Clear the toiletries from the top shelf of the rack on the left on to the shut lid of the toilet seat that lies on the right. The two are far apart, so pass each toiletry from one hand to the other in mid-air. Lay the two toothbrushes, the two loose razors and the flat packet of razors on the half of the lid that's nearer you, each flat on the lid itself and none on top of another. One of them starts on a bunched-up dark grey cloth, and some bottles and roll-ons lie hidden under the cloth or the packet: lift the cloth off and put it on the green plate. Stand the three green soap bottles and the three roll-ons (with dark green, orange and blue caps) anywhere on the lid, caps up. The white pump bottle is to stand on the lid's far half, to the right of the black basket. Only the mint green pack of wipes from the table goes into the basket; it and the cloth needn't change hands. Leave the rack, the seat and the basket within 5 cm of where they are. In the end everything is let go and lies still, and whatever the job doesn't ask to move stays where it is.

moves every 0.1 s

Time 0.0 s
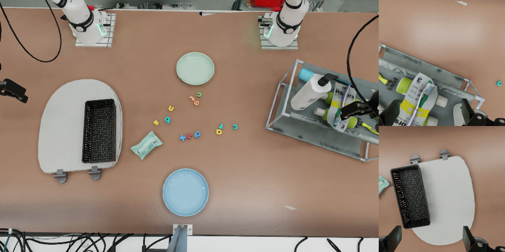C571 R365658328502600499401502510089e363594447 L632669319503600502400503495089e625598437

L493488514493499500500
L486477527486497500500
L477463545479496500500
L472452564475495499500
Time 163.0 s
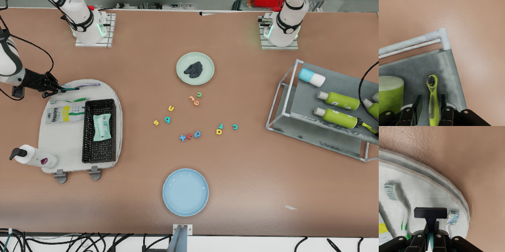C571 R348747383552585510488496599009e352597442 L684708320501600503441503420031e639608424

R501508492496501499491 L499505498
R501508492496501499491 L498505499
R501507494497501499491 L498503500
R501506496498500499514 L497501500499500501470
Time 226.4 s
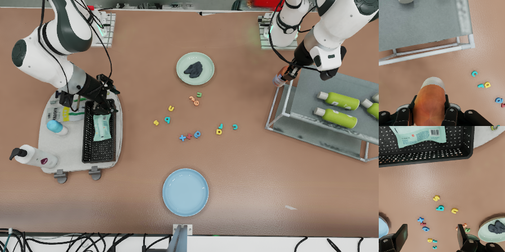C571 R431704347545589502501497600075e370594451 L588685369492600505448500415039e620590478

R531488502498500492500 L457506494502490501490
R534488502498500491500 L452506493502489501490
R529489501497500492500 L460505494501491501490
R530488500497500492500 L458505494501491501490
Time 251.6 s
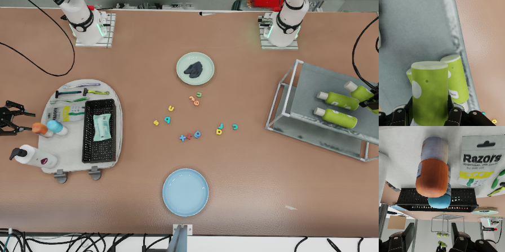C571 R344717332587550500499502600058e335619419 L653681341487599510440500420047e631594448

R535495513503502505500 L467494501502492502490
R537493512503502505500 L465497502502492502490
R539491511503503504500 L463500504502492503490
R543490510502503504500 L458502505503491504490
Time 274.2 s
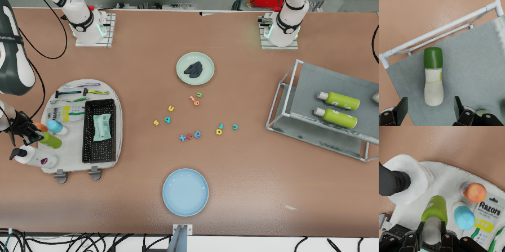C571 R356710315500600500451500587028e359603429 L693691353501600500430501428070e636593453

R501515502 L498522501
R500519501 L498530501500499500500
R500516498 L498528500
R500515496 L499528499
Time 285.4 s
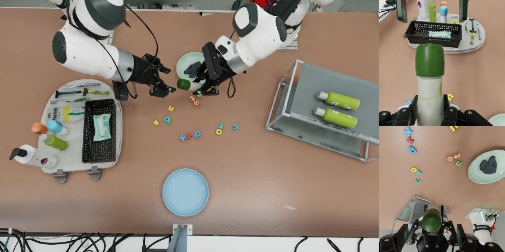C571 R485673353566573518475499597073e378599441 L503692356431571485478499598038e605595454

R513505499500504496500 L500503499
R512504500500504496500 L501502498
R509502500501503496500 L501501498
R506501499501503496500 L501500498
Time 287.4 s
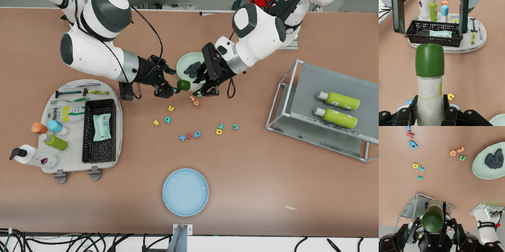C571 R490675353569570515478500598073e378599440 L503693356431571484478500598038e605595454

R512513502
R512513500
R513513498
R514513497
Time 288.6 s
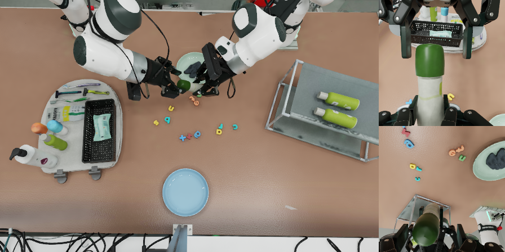C571 R494680356569571515479500598073e380600439 L503693356431571484478500598038e605595454

R509505494501499499460
R509505494501499499460
R508504494501499499460
R507503494500500499460
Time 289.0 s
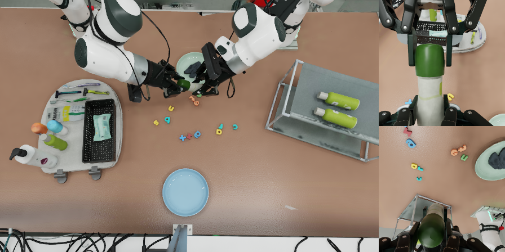C571 R495681354569570515479500598039e380601438 L503693356431571485478500598038e605595454

R506503500501499500460
R504502502501499500463
R503501503501499500463 L498498500
R502500503501499500463 L497497501
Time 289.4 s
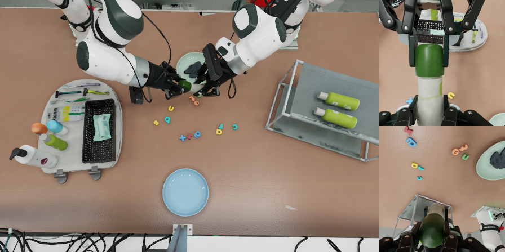C571 R496681353570570515479500598037e381602436 L504694356432571484477500597038e605595454

R501500504 L497497501
R501500503 L497497501
R501500503 L497497501
R501500503 L497497501
R501500503 L497497501
R501500503 L497497500
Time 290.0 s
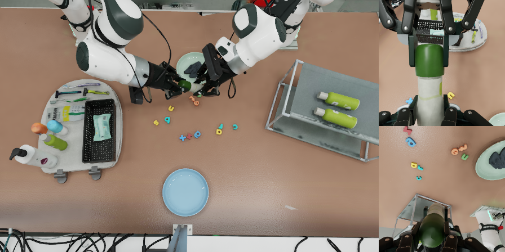C571 R496681353570570516478500598037e381602436 L504694356432571484478500597038e605595454

R502500503 L497497500
R502500503 L497497500
R502500503 L497497500
R502500502 L497497500
R502500502 L497497500
R502500502 L497497500
R502500502 L497497500
R502500502 L498497500
R502500502 L498497500
R502500502 L498497500
R502500502 L498497500
R502500502 L498497500500500501523
R502500502 L498497500500500501523
R502501502 L498497500500500501523
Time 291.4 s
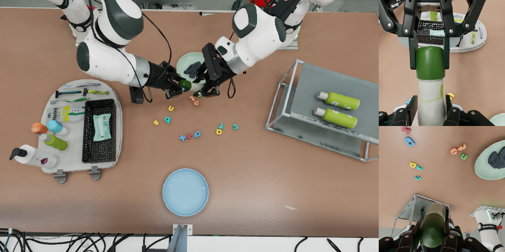C571 R497682355569570517477499597037e381602436 L502693356431571484478500598051e605595454

L499498500500500501516
R496497495 L505505500
R493495491498503500490 L508509500
R492495491498503500490 L508509501
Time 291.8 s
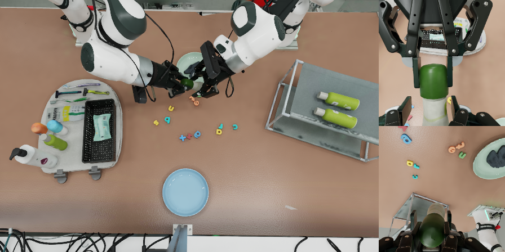C571 R498682355569570518477499597037e382602436 L501691356430570484478500598061e605595454

R493496493 L508508501
R494497498 L505506501
R496498501 L503503501
R498498503
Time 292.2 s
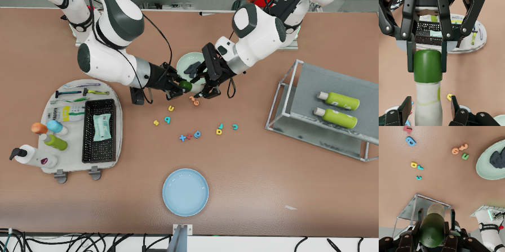C571 R497682353570570516478499598037e381602436 L503693356431571484477499597061e605595454

R499498504
R499499504 L514489502499501499500
R498500504 L528478504
R498502503 L542478504500503496500
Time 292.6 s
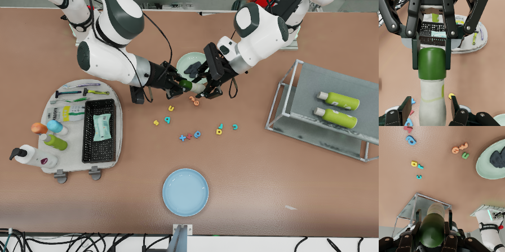C571 R497681354570570516478500598037e381602436 L506691355431571484477501597061e607594454

R498502503 L552481506501505494500
R499502502 L557487507503505492500
L544493507503503494500
L542498507503503493500
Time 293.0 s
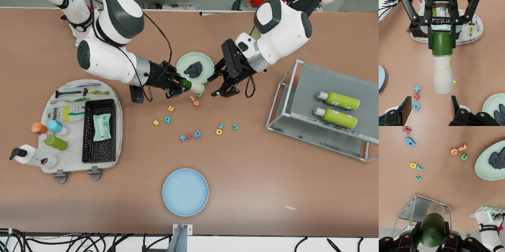C571 R496682354569570516478500598037e381601437 L520687355433573487482501598061e615592459

L542501506502504492500
L547502504502505490500
L538500503502503492500
L540499503502503492500
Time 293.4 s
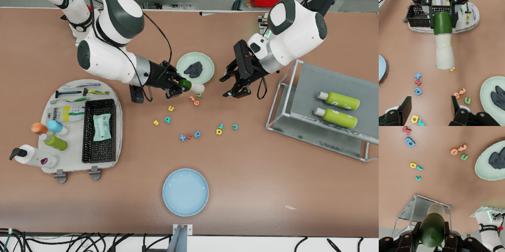C571 R496682354569570516478500598037e381601437 L531688355437577491487501599061e618591460

L543499503502504491500
L549500503502504490500
L540499502502503492500
L542499502501503491500
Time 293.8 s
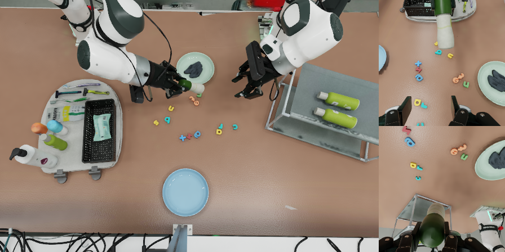C571 R496682354569570516478500598037e381601437 L542688354442581495491500600061e622591462

L544500503501504491500
L549501503501505489500
L540500502501504491500
L542499501500504491500
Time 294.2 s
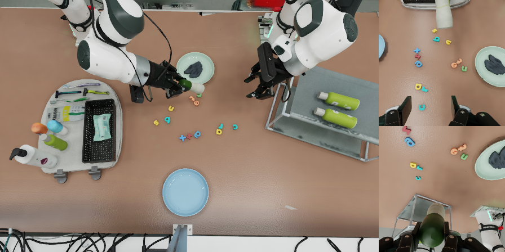C571 R496682354569570516478500598037e381601437 L554689354448585498495499600061e624590463

L545499501499505491500
L551499500499506490500
L542499500500504492500
L543498500500504491515
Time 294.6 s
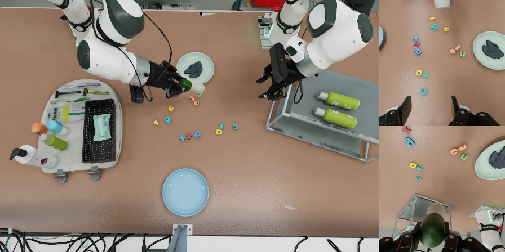C571 R496682354569570516478500598037e381601437 L566689354452588500499500600061e626590464

L545498500499505490515
L550499499499506489515
L541497498499505491500
L543497497499504491500
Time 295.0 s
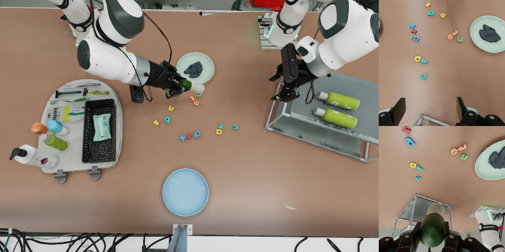C571 R496682354569570516478500598037e381601437 L577690354458591502504500600076e628590465

L546497497499505490500
L551497496499506489500
L542496496499504491500
L543495496499504490500
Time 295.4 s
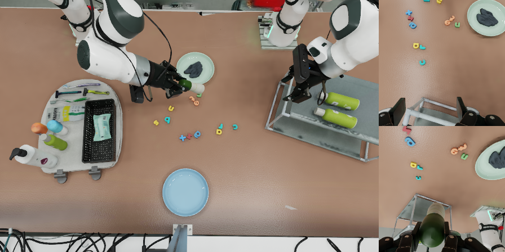C571 R496681354569570516478500598037e381601437 L589690353464593503508500600076e629590466

L546496496499505490500
L552496496499506489500
L543496496499504490500
L545496495499504490500
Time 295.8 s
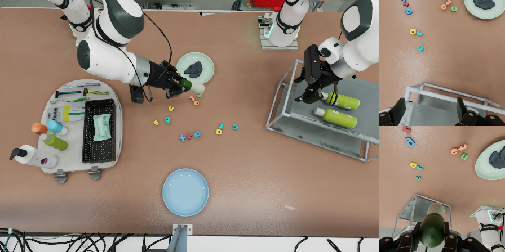C571 R496681354569570516478500598037e381601437 L600691353470595503513500599076e630590466

L546496495498505489500
L552496495498506488500
L543495496499504490500
L545495496499504490500
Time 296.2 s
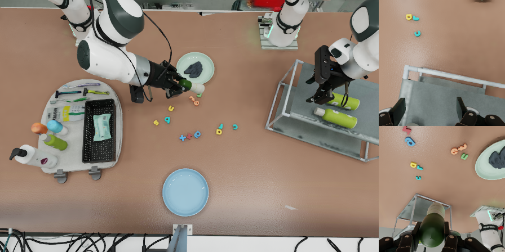C571 R496681354570570516478500598037e381601437 L611691352476597503517501599076e631590466

L547495496499505490500
L553495495498505489500
L544495496499504490500
L545495495498504490500
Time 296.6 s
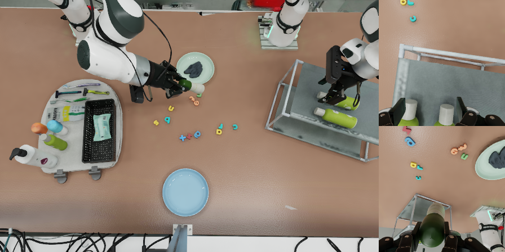C571 R496681354570570516478500598037e381601437 L623692352482598503521501598076e632590467

L547495495498505489500
L551495494498505488500
L544495494498504490500
L540495493498503491500
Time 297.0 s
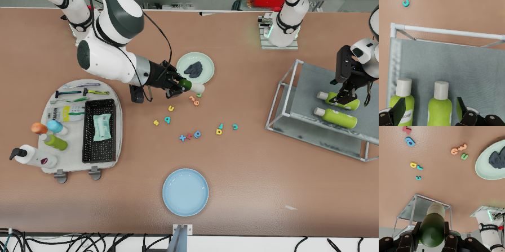C571 R496681354570570516478500598037e381601437 L634692352488599502526501597076e632590467

L536495493498503491500
L534496492498503491500
L531496491498503491500
L528496491498502492500
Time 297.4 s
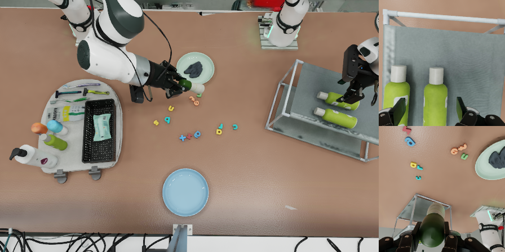C571 R496681354570570516478500598037e381601437 L641692352491600502528500596076e633590467

L525496490498502492500
L523496490498502492500
L523497490498502492500
L522497490498502492500
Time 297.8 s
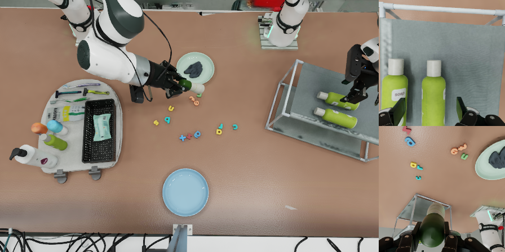C571 R496681354570570516478500598037e381601437 L644691352493600502530500595076e633590467

L523497490498501493500
L520497490498501493500
L517497490498501493500
L515497491498501494500
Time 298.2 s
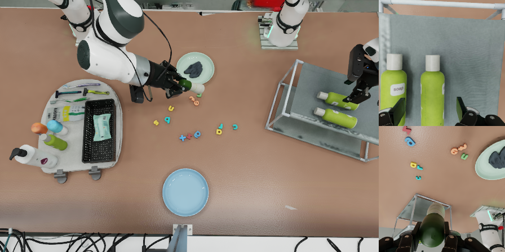C571 R496681354570570516478500598037e381601437 L646691352494600501531501595076e633590467

L513498491498500494500
L513498491499500494500
L513498492499500494500
L510498493499500495500
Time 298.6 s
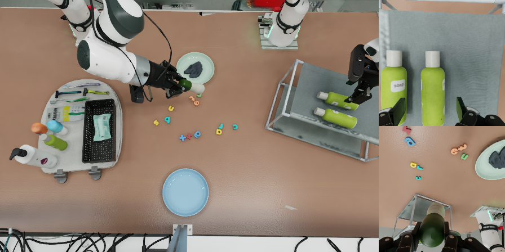C571 R496681354570570516478500598037e381601437 L648691351497600500532501595076e633590467

L507499494499499496500
L504500495
L502501497
L500501498
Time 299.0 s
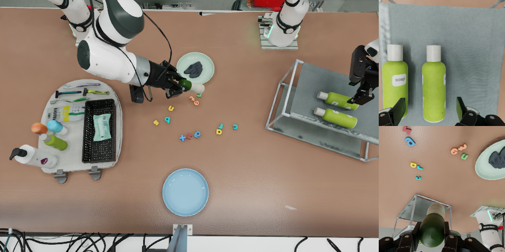C571 R496681354570570516478500598037e381601437 L650690350500600499531501595076e633590467

L499501498
hold
hold
hold
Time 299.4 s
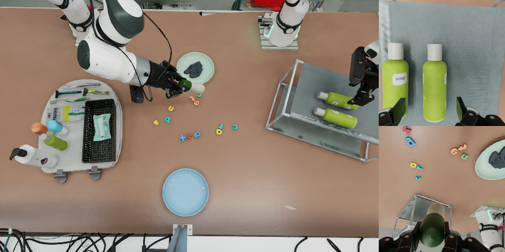C571 R496682354570570516478500598037e381601437 L650691349500600499531500595076e633590466

L498499501
L498499501
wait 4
R485500497500500503490 L500501501
R470500495499501505490 L500502502
R455500493499502508490 L499504502
R458500495498502508490 L499504502
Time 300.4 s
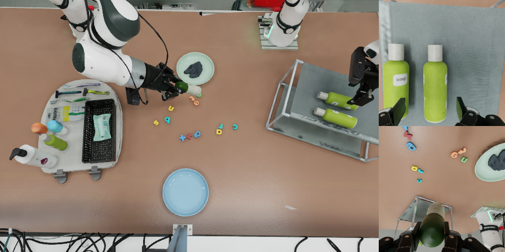C571 R492682352569571515480498598037e380601437 L650691349500600499531500595076e633590466

R452499498497502510490 L499505502
R448500502497502512490 L499507502
R441501503497502513490 L499508502
R450501505497502511490 L499508502
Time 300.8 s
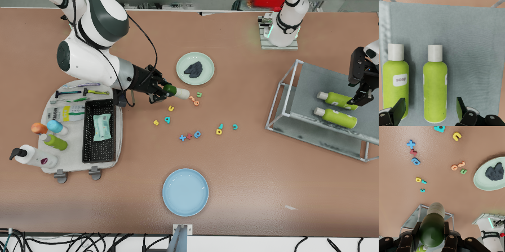C571 R481681349565575514482498598037e378599439 L650691349500600499531500595076e633590466

R448501505497502512490 L499509502
R446502505497502512490 L499509502
R440502504497502514490 L499510502
R450501504497502511490 L499509502
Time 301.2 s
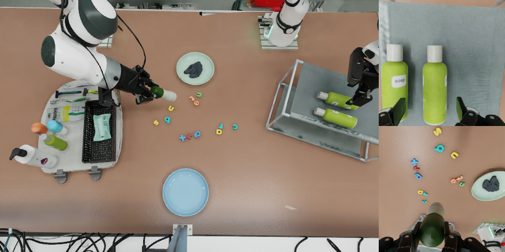C571 R469682347559580511483498599037e375597443 L649692350500600499531501595076e633590466

R448500504497502511490 L500509501
R446501504497502512490 L500509501
R441502504497503513490 L500510501
R451501505497502511490 L500509502
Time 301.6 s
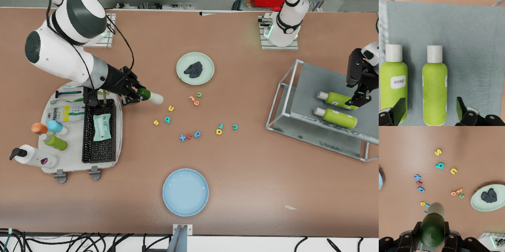C571 R458682345553584509486498599037e373596445 L649693350501600499531500595076e632590465

R450500505498502511490 L500510502
R447500505498502512490 L500510502
R441500503498503513490 L500510502
R451499504498502511490 L500509502
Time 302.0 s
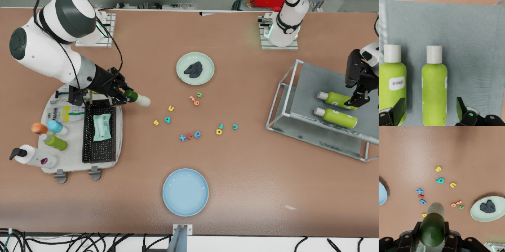C571 R446682343547588508488498599037e371595448 L649694350501600499531500595076e632590465

R449499505497502511490 L500509502
R448499505497502512490 L500509501
R442500504497503513490 L500510501
R452499506498502511490 L500509501
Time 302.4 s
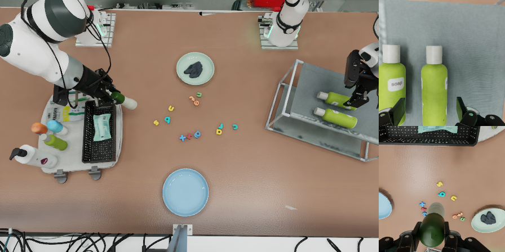C571 R435682341541591505490499599037e370594450 L649695350501600499531500595076e632590465

R450498506498502510490 L500509502
R448499505498502511490 L500510502
R442499504498503513490 L500510502
R452499505498502511490 L500509502
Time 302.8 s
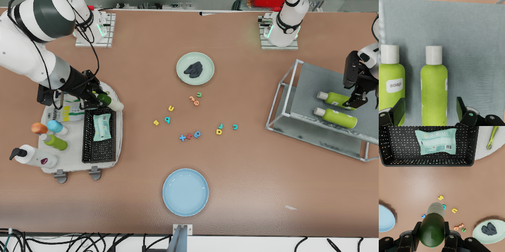C571 R423683339534594504492499600037e369593451 L649696350501600499531500595076e632590464

R452498506498502511490 L500509502
R449498506498502511490 L500509502
R443498505499502512490 L500510501
R453498506499502510490 L500509501
